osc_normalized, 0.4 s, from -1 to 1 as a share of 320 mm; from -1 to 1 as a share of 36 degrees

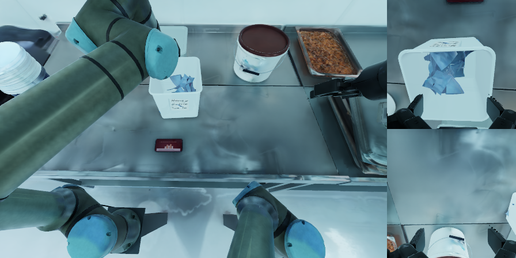R 375 -363 421, 46 1 -89, -2 100 0, 87. L 572 135 365, 33 -9 -94, 1 100 -9, 88. Camera 79 7 766, 46 2 -89, 2 -100 -1

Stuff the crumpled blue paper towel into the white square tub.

done
